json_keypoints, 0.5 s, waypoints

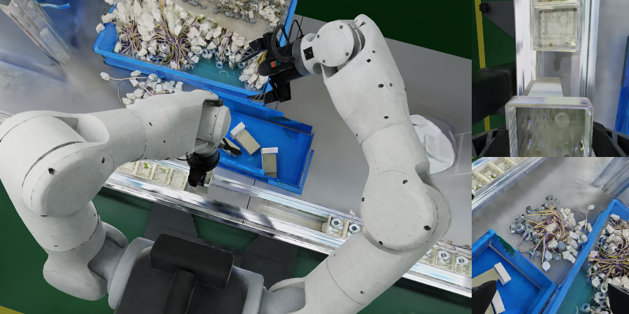R 475 16 378, -11 66 -74, 78 52 35, 79. L 252 70 228, -24 0 -97, 97 0 -24, 51. Camera 100 -56 1114, 24 7 -97, 28 -96 1
{"right": {"points": [487.5, -63.4, 466.3, 436.0, -9.1, 360.2, 513.4, 41.8, 394.8]}, "left": {"points": [280.5, 70.0, 344.3, 286.0, 70.3, 219.3, 217.3, 70.0, 236.4]}}

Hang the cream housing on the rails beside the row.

{"right": {"points": [487.4, -63.5, 466.1, 435.7, -9.5, 359.9, 513.6, 41.9, 394.7]}, "left": {"points": [280.7, 69.3, 329.4, 279.4, 69.7, 206.0, 223.5, 69.7, 220.0]}}
